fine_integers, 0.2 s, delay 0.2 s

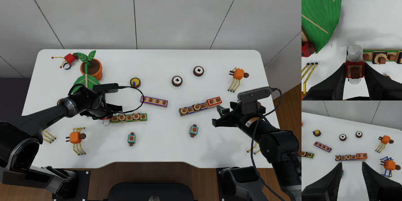R 218 -263 250, 67 17 -72, 24 -97 0, 40. L 252 181 67, 1 -1 -100, 8 -100 1, 31. Camera -1 -1 854, 38 -1 -93, -2 -100 1
21794,-26253,25027,-28126,-3467,-11308,4044,25208,18073,6727,31300,1326,84,3109

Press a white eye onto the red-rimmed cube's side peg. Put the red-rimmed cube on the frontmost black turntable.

21791,-26252,25019,-28103,-3480,-11315,4112,24573,18358,5608,31501,1313,-436,0
